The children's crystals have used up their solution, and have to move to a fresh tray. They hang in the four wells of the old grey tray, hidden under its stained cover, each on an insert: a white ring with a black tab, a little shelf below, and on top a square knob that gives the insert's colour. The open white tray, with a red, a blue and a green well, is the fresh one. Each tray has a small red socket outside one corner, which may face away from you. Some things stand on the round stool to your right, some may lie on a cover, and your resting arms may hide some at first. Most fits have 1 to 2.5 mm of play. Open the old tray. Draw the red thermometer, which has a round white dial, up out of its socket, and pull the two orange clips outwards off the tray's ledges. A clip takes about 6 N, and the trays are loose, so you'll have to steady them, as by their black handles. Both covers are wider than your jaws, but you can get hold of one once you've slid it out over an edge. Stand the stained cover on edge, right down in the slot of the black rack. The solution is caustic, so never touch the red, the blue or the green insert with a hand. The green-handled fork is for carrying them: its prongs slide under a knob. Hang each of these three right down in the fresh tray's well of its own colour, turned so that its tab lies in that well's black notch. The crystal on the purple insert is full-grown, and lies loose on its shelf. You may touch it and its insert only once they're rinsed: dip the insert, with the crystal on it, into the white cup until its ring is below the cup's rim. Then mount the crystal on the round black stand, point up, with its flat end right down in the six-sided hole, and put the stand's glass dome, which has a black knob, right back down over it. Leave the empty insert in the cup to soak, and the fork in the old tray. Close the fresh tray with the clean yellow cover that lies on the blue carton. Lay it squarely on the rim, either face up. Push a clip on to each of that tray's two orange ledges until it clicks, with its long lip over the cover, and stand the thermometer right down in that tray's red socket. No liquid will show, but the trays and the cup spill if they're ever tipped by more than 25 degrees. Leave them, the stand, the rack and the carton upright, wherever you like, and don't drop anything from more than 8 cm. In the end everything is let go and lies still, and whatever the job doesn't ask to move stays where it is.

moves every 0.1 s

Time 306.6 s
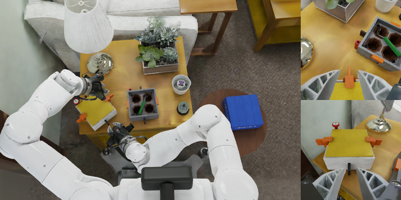C569 R444821338449557564578500563026e546738317 L437809380539586531562500422029e397695296

done
